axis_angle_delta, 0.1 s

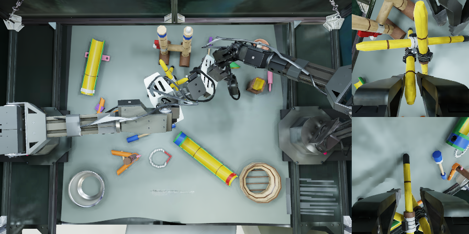R 155 -43 81, -34 56 -75, -84 18 52, 28. L 144 41 150, 49 6 -87, -76 -46 -46, 13. Camera 3 -2 854, 7 0 -100, 0 -100 0

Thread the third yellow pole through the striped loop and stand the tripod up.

right position: -0.4 -1.2 -0.4; rotation: -0.71 0.69 0.14 1.0; gripper: 2.8
left gripper: 0.0
